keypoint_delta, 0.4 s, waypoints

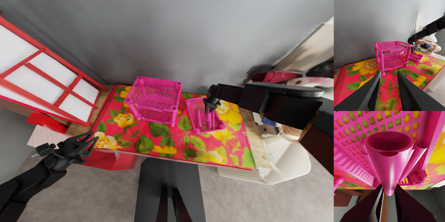R 292 580 336, -6 91 -40, 99 0 -15, 22. L -310 391 109, 61 5 79, 79 0 -61, 36. Base. Camera 671, 0 86 51, 100 0 0

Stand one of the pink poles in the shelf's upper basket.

R474398461501512563458519576 L500500500496500503504500497 B500500500
